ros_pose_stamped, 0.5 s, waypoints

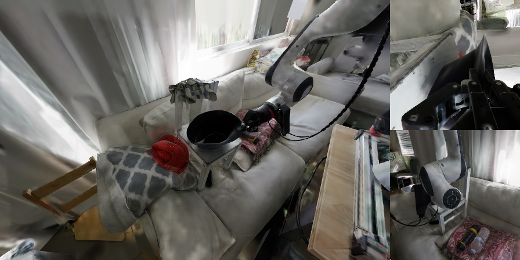R 481 65 341, 36 88 -32, 29 23 93, 7. Camera 325 511 757, 52 -52 -68, -74 -67 -6
pose: {position: {x: 0.4811, y: 0.0651, z: 0.3412}, orientation: {x: 0.227, y: 0.781, z: 0.579, w: 0.059}}
gripper: {position: 0.0071}

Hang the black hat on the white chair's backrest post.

pose: {position: {x: 0.4606, y: 0.0476, z: 0.3516}, orientation: {x: 0.228, y: 0.779, z: 0.581, w: 0.061}}
gripper: {position: 0.0000}
